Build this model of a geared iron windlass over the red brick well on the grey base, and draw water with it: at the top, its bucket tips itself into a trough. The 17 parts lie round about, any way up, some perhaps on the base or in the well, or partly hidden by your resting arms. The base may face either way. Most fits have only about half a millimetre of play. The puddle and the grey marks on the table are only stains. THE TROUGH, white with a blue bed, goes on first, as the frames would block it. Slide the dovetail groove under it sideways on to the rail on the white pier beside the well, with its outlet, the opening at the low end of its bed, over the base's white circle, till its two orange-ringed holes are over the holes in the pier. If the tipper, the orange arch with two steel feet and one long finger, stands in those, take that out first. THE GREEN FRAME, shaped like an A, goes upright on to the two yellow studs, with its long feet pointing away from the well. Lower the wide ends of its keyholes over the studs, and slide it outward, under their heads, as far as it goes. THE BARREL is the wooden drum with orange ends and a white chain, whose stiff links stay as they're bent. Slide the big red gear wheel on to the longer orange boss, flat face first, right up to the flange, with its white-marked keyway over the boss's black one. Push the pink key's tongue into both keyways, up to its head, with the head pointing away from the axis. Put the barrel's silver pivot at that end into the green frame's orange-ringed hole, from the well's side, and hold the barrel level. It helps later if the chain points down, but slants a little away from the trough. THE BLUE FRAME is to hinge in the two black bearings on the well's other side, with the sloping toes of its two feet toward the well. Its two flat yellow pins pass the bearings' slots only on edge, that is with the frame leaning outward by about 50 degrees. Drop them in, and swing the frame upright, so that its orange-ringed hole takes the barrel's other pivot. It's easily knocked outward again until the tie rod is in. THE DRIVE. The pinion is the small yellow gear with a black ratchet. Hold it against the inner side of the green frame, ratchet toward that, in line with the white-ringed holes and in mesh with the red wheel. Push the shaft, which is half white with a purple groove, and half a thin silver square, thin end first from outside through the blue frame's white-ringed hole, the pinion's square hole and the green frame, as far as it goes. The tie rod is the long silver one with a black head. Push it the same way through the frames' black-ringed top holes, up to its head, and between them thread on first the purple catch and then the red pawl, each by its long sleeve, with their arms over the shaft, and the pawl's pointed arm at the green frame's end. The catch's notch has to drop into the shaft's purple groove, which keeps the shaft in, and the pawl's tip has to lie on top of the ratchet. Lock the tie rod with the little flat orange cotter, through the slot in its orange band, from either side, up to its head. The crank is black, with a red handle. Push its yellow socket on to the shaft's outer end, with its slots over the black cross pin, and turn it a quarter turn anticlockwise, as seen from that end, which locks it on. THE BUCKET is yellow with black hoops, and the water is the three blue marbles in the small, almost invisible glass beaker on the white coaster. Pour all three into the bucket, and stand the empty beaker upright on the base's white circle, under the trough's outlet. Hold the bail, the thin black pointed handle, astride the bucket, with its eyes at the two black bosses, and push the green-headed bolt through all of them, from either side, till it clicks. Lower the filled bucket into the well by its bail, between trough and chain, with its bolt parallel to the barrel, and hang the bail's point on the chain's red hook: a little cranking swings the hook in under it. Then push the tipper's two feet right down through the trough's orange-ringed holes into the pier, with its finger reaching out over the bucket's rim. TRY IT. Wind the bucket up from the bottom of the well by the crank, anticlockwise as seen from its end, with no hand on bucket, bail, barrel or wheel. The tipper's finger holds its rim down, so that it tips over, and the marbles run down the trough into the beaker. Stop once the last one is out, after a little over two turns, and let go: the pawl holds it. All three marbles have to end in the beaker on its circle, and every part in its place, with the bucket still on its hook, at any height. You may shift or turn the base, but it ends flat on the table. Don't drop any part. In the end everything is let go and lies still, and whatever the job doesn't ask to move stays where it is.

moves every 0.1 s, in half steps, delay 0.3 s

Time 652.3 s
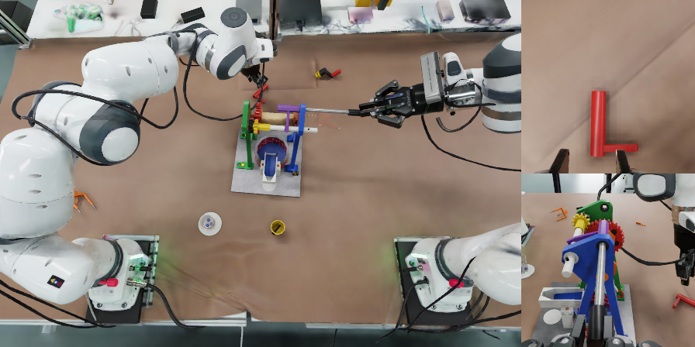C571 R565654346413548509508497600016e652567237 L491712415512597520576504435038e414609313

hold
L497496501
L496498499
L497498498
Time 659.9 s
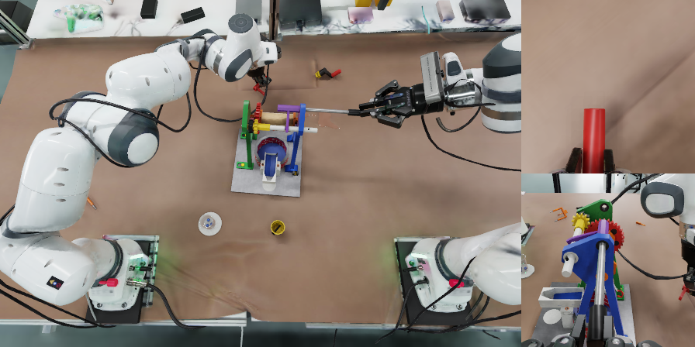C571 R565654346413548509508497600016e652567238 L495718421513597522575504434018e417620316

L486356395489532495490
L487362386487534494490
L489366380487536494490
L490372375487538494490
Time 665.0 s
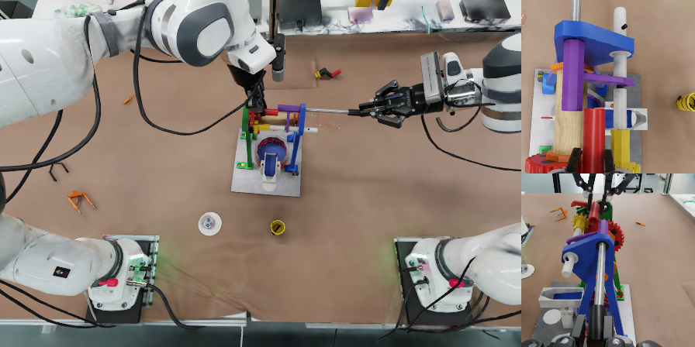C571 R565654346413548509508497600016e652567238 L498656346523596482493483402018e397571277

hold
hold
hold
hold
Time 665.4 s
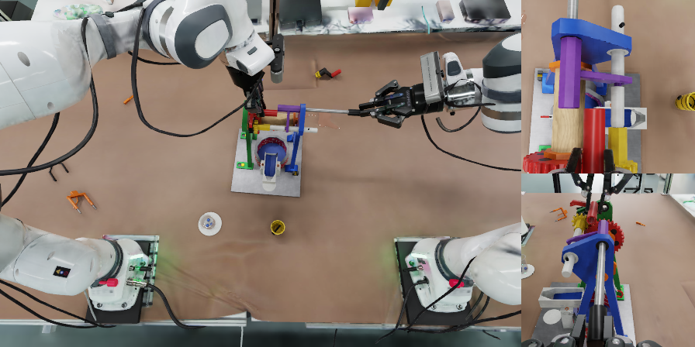C571 R565654346413548509508497600016e652567238 L497656346524596483493484402018e396570276

hold
hold
hold
hold
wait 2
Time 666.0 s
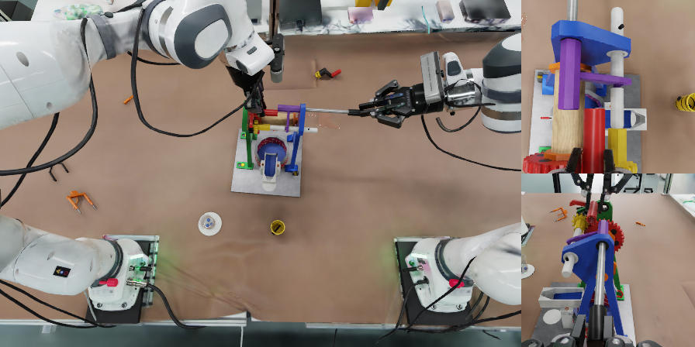C571 R565654346413548509508497600016e652567238 L497655346524595483493484402018e396570275

hold
L500502500
L497504501
L496506502
L496506502502502501490
L497504505
L498504506
L499504509
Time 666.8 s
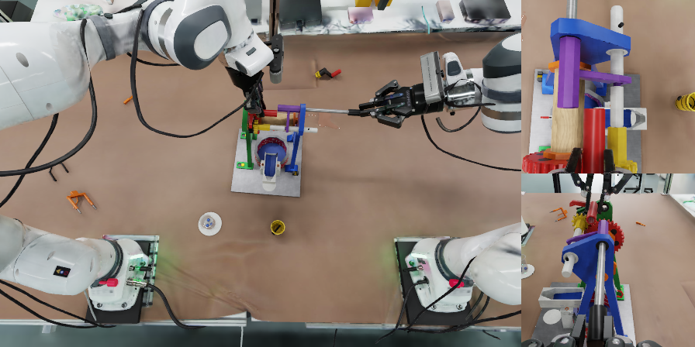C571 R565654346413548509508497600016e652567238 L497656346524595483493484402018e396570275

L499504512
L498504513
L500506514
L502506516
L503506517
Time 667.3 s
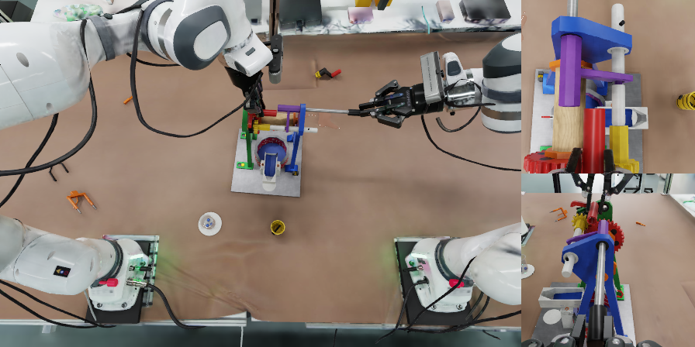C571 R565654346413548509508497600016e652567238 L497656346525595483492485402018e396570275

L504506519
L504508519
L504508522
L506508523
L505508525
L507508526
L505508528
L506508531
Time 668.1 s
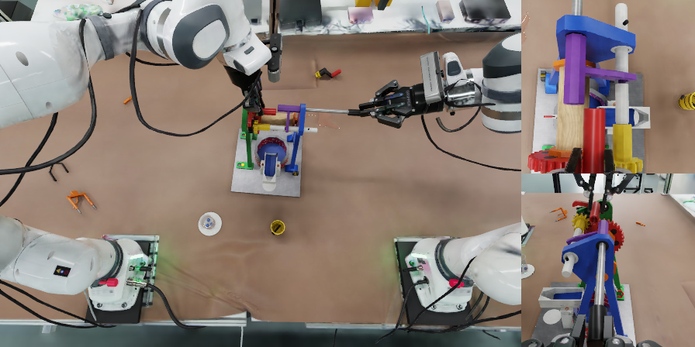C571 R565654346413548509508497600016e652567238 L496656347525595484493485401018e396570275

L506508531
L506508531
L505508528
L505508525
L504508522
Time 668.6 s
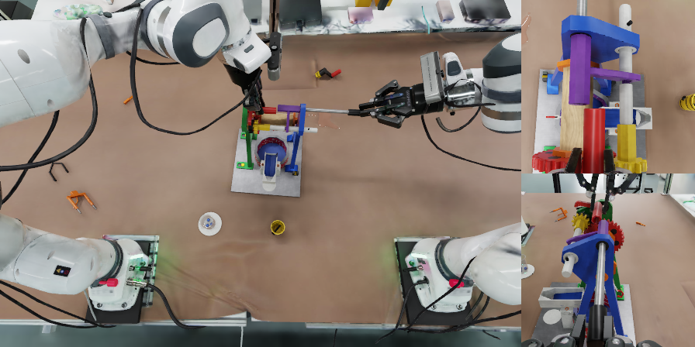C571 R565654346413548509508497600016e652567238 L496656348525595483493485401018e396570276

L504508522
L504508519
L504506512
L501504506
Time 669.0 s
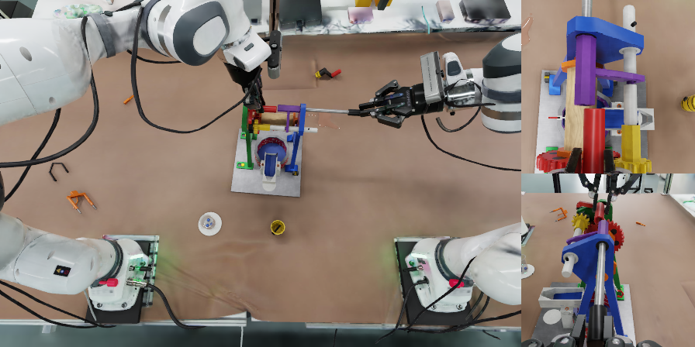C571 R565654346413548509508497600016e652567238 L497656349526595483493485401018e396571277

hold
hold
hold
hold
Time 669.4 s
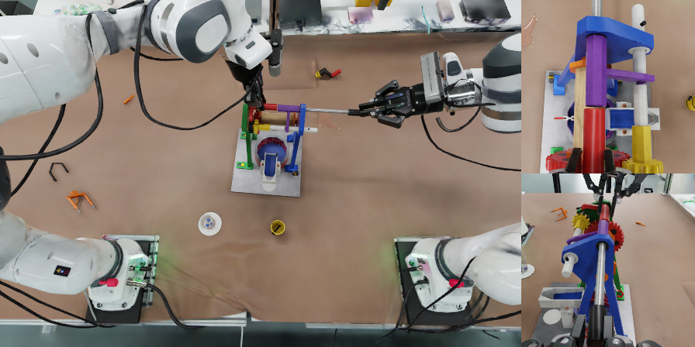C571 R565654346413548509508497600016e652567238 L497657352525595484492485401018e396572279

hold
hold
hold
hold
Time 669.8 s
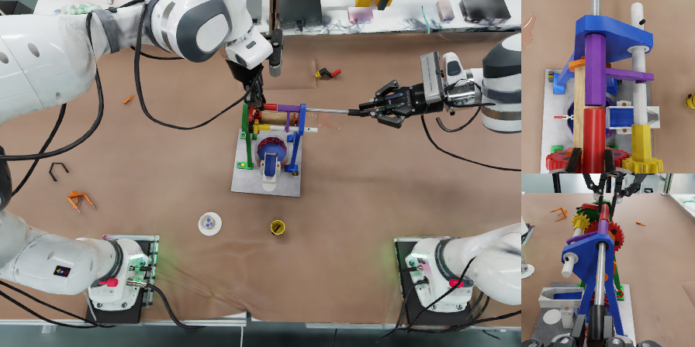C571 R565654346413548509508497600016e652567238 L497657351525596483492485401018e397572280

hold
hold
hold
R497500501
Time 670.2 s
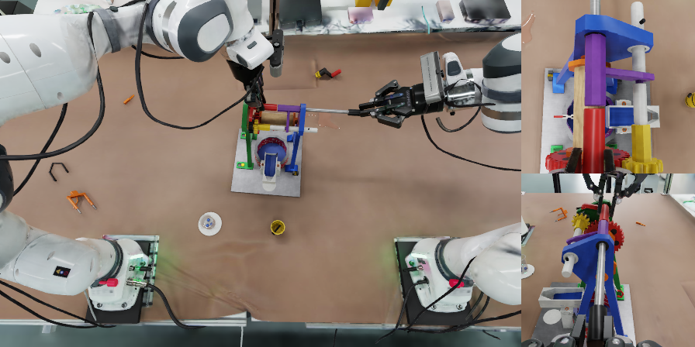C571 R565654346413548509508497600016e652567238 L497657351524596483492485401018e397572280

R494500501
R493500500
R490500501
R487500501
R486500503
R484500502
R485500504
R482500505
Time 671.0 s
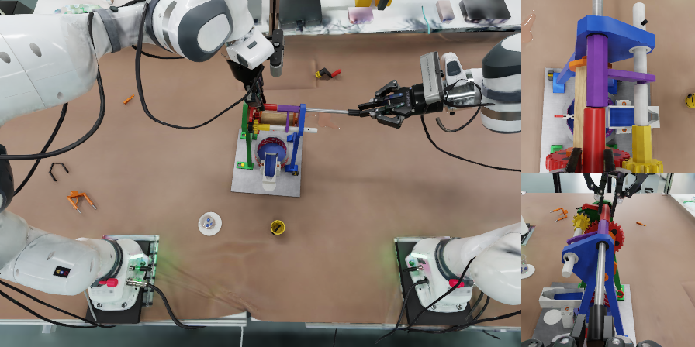C571 R564654345413548508508497600016e652567238 L497657351524596483492485401018e397572280

R482500505
R479500506
R479502506
R479502506
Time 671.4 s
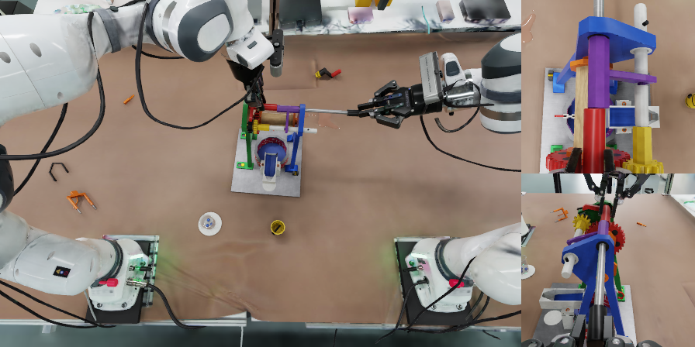C571 R564654345413548508508497600016e652567238 L497657351524596483492485401018e397572280

R478502507
R481502507
R481500507
R481500507
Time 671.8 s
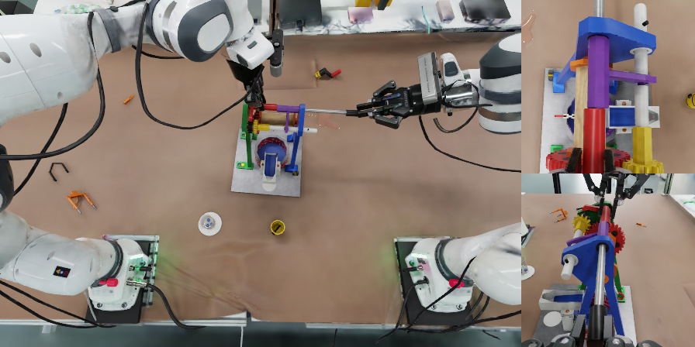C571 R563654345413548509508497600016e651567238 L497657352524596483492485401018e397572280

R483500508
R483502508
R483502508
R483502508
R483502508
R483500508
R484500506
R489500505
R493500503
R496500502
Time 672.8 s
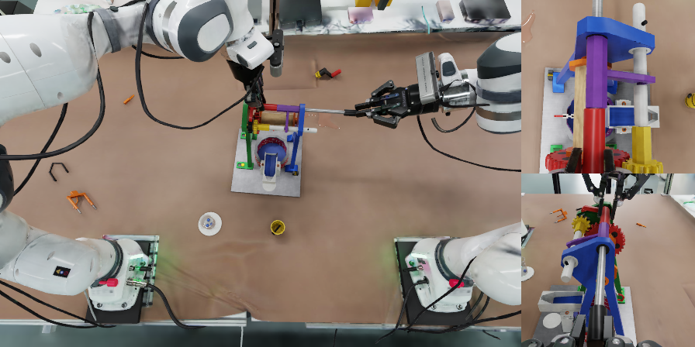C571 R562654346413548509508497600016e651567238 L497657351524596483492485401018e397572280

R496500502
R498500503
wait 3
R495500504
R491500503
R488500504
R488500504
R488500504
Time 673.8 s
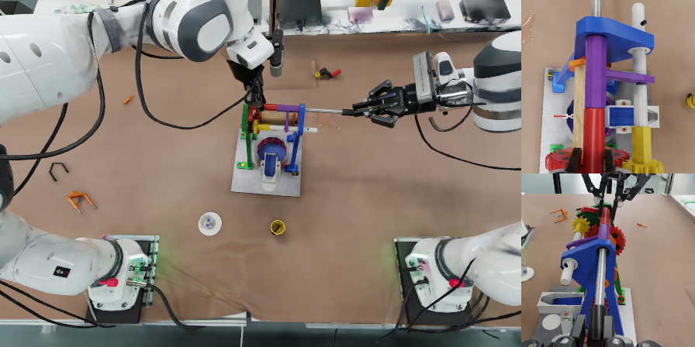C571 R560654346413548508508497600016e651567239 L497657351524596483492485401018e397572280

R485500504
R485500504
R485500504
R487500506
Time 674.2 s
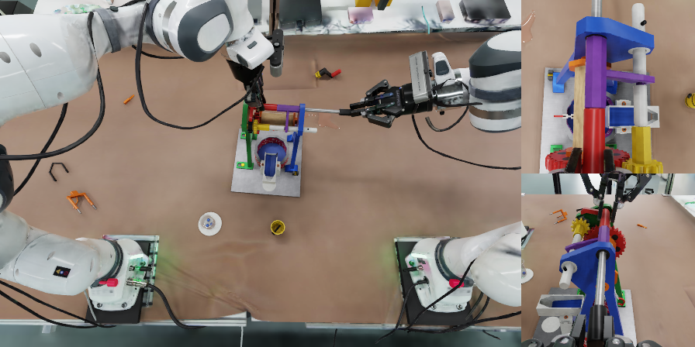C571 R558654346413548508508498600016e650566240 L497657351524596483492485401018e397572280

R488500504
R488500504
R488500504
R487500506
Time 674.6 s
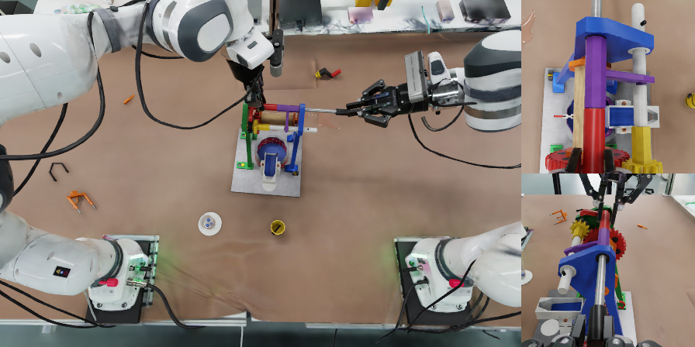C571 R556654346413548508508498600016e649566241 L497657351524596483492485401018e397572280

R487500506
R491500503
R495500504
hold
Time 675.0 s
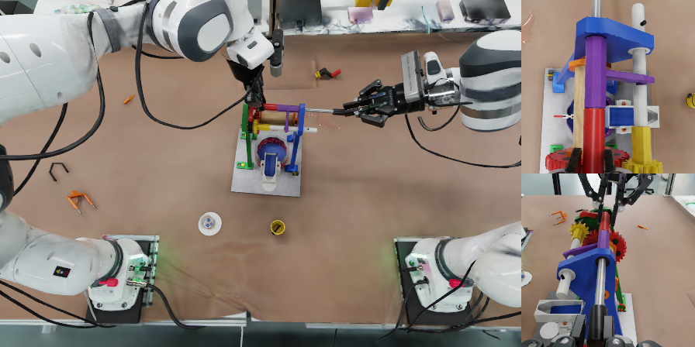C571 R554654346413548508508498600016e649566242 L497657351524596483492485401018e397572280

hold
hold
hold
hold
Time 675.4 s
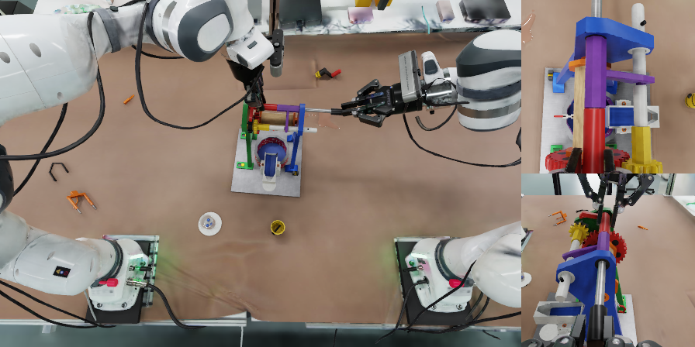C571 R553654347413548508508498600016e648566243 L497657351524596483492485401018e397572280

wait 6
R498500503
R493500503
R489500502
R486500503
R485500504
R483500503
R483500503
R481500504
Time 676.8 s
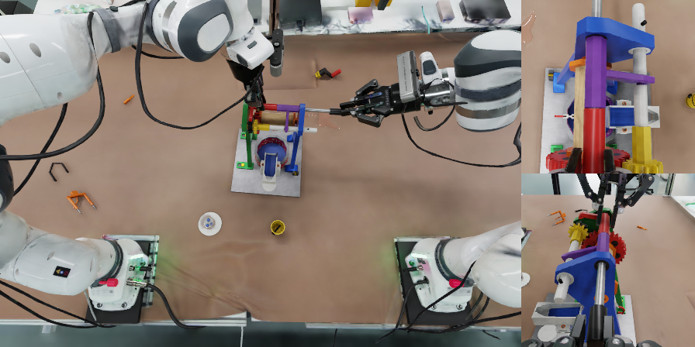C571 R552654347413548509508497600016e648566243 L497657352524596483492485401018e397572280

R481500504
R479500503
R479500503
R481500504
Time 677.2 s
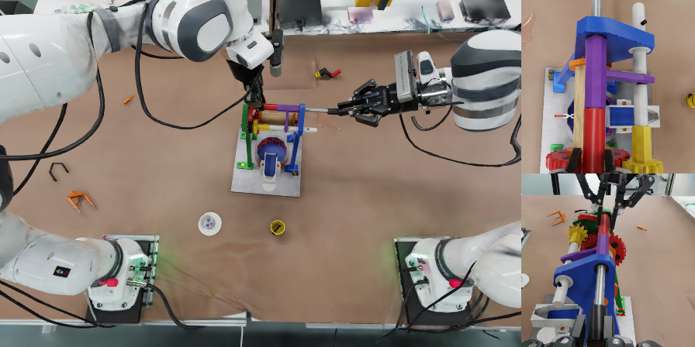C571 R550654347413548509508497600016e647566244 L497657352524596483492485401018e397572280

R481500504
R481500504
R482500502
R483500503
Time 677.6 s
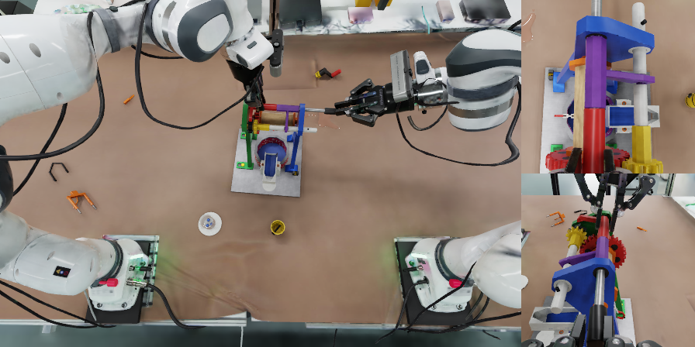C571 R548654347413548509508497600016e647565245 L497657351524596483492485401018e397572280

R489500502
R494500501
hold
hold
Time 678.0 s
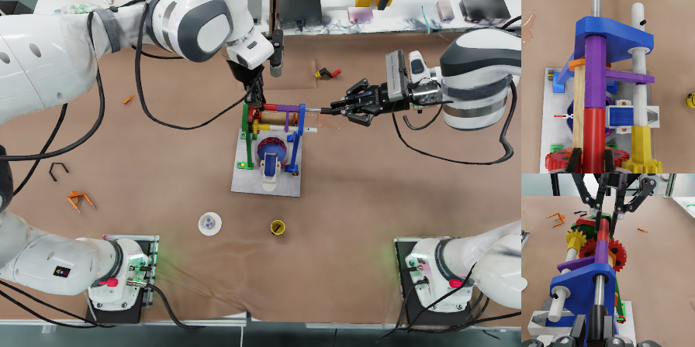C571 R546654347413548509508497600016e646565246 L497657351524596483492485401018e397572280

hold
R497500501
R494500501
R492500502
R492500502
R492500502
R492500502
R492500502
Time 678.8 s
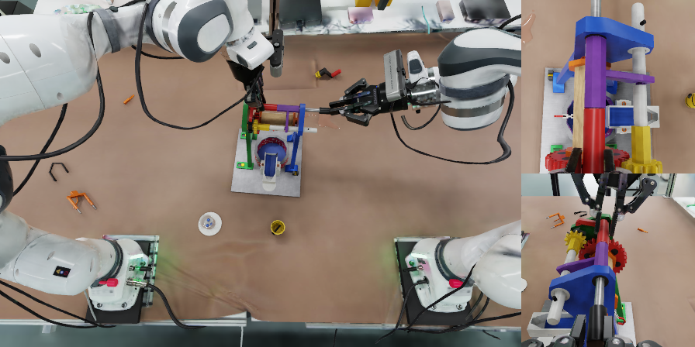C571 R545654347413548509508497600016e645565247 L497657351524596483492485401018e397572280

R492500502
R492500502
R492500502
R490500501
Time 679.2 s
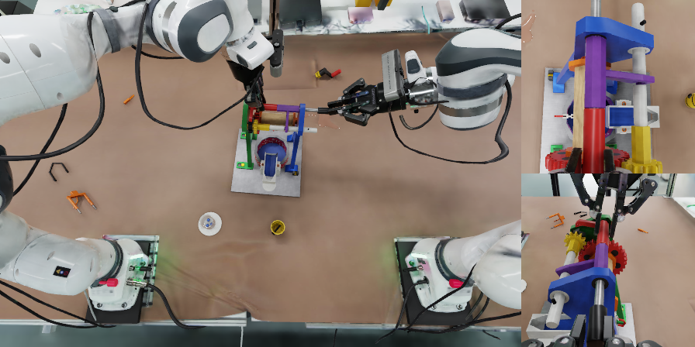C571 R544654348413548509508497600016e645565247 L497657351524596483492485401018e397572280

R490500501
R490500501
R489500502
R489500502
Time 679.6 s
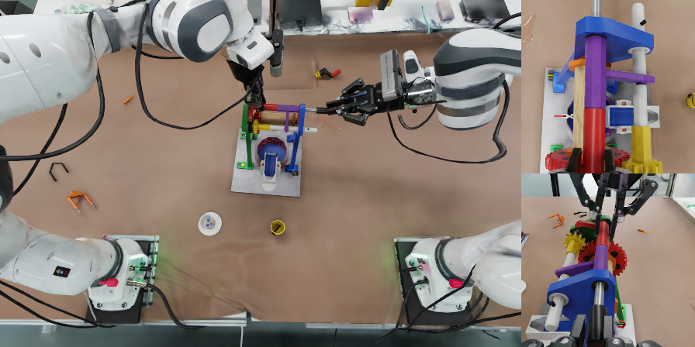C571 R543654348413548509508497600016e644565248 L497657351524596484492485401018e397572280

R489500502
R492500502
R494500501
R494500501
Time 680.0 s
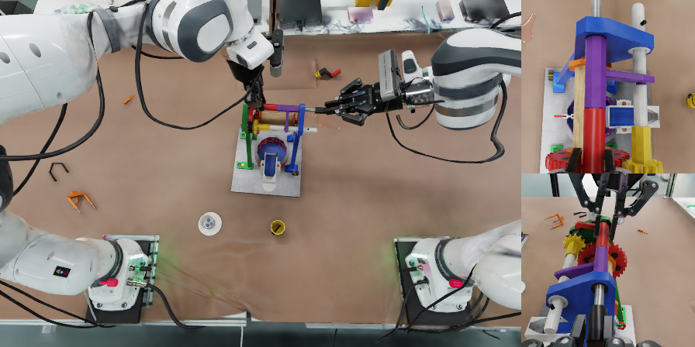C571 R542654348413548509508497600016e644565248 L497657351524596484492485401018e397572280

R494500501
R494500501
R494500501
hold
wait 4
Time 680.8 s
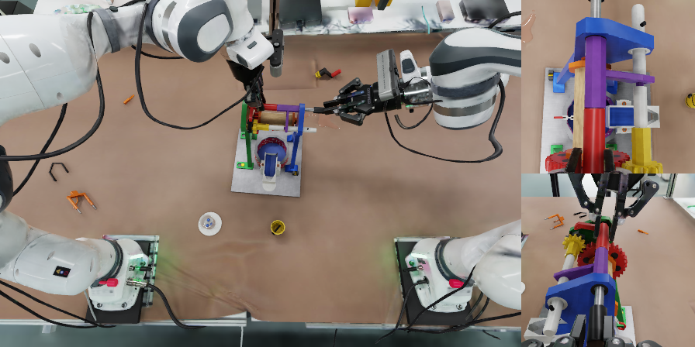C571 R541654348413548509508497600016e644565249 L497657351524596484492485401018e397572280

hold
R497500501 L500502500503500499490
R493500500 L500502500507500500490
R490500501 L500502500511500498490
R487500501 L500502500516500498490
R487500501 L500500500517500499490
R487500501 L503500499518500498490
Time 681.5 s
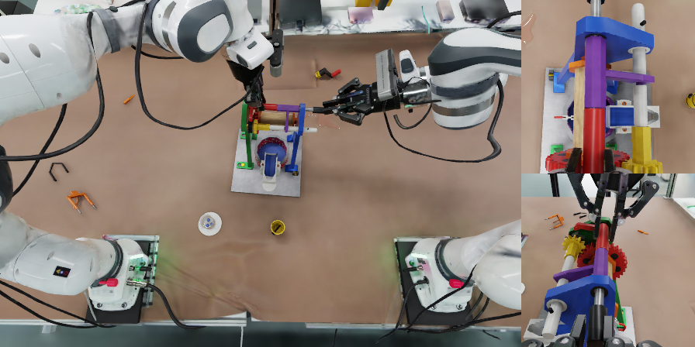C571 R540654348413548509508497600016e643565249 L497657351524596484492485401018e397572279

R486500500 L503500499516502498490
R486500500 L506500499513502499490
R484500499 L507500500507502500490
R486500500 L507502500507502500490
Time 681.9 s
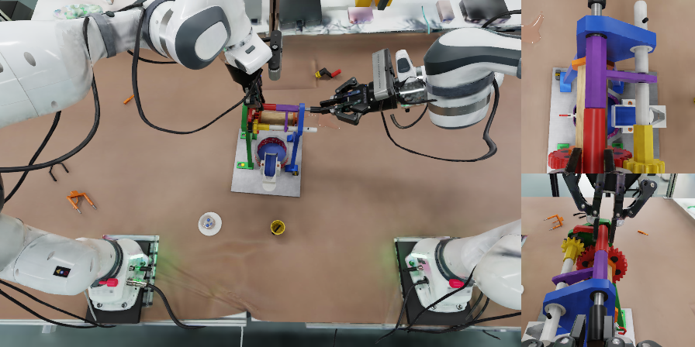C571 R538654348413548509508497600016e642565250 L496657352525596489493491401018e396571276

R487502498 L508502498
R487502498 L508502498
R486500500 L508502498
R486502500 L510502499
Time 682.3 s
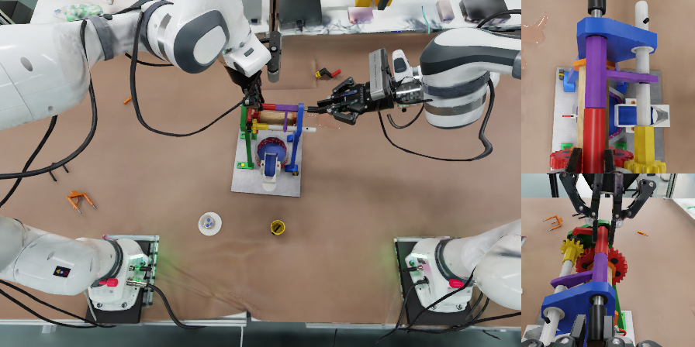C571 R537654348413548509509497600016e642565251 L496657352525596491493493401018e396570275

R490502501 L507502500
R496500499
hold
hold
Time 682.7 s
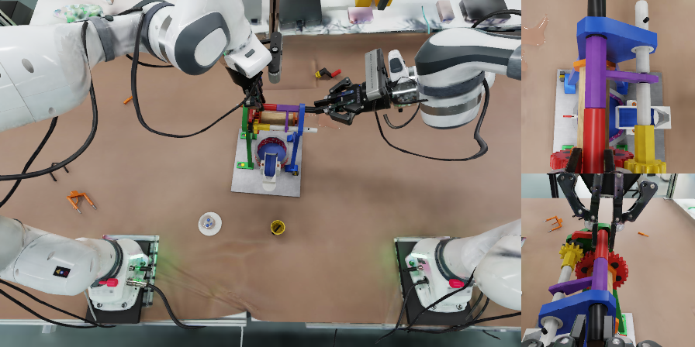C571 R534654349413548509509497600016e641565252 L497657352525596492493494400018e396570275

hold
hold
hold
hold
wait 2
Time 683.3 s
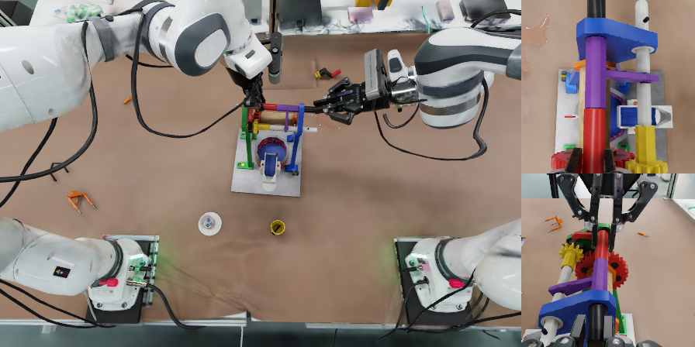C571 R534654349413548509509497600016e641565252 L497657352525597493492495400018e396570274

hold
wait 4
L503500499498500499516
L503500499498500499516
L503500499498500499516
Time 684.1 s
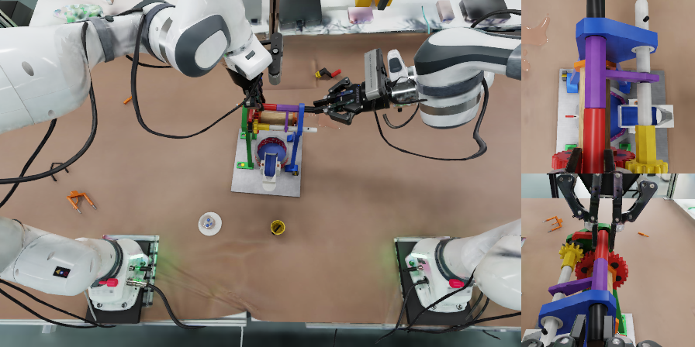C571 R534654349413548509509497600016e641565252 L497657352525597494492496400018e396570274

L501500498497500501508
L496502499
R504502498 L493502503
R504502498 L493502503
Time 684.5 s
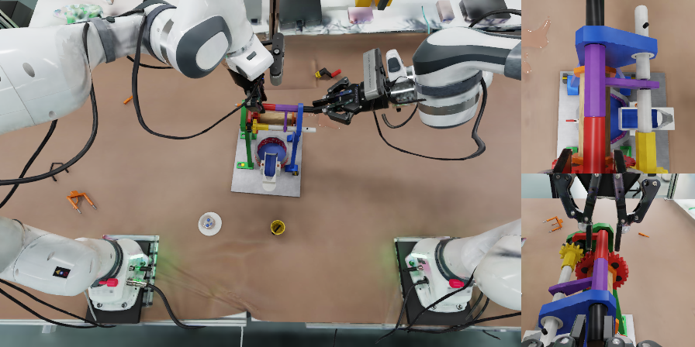C571 R533654349413548509508497600016e640565252 L498657351525597494492496400033e396570274

R504502498 L493502503
R504502498 L493502503
R504502498 L493502503
R504502498 L493500503
R504502498 L493500503
R504502498 L493498503
R504502498 L493496503
R504502498 L492496504
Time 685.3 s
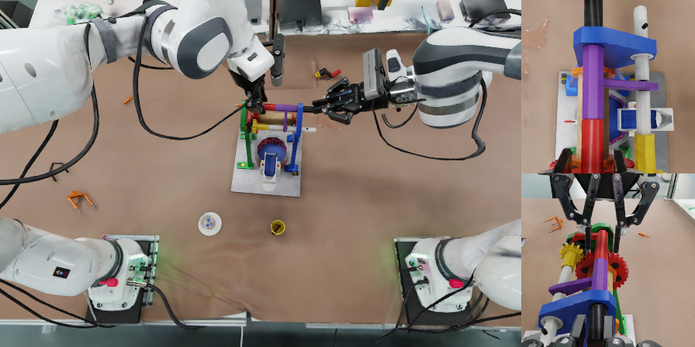C571 R533654349413548509508497600016e640565252 L498658351525597494492496400033e396570274

R504502498 L492496504
R504502498 L493494503
R504502498 L496494502
R504502498 L496494502
R504502498 L496494502
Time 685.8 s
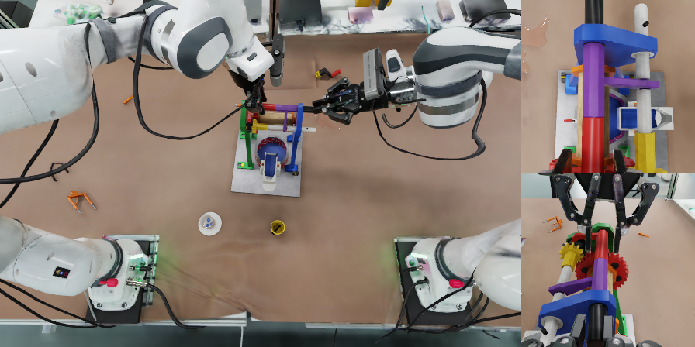C571 R533654349413548509508497600016e640565252 L498658351525597494492495400033e396570274

R504502498 L496494502
R504502498 L496494502
R504502498 L498494503
R504502498 L499496502
R504502498
R504502498
R504502498
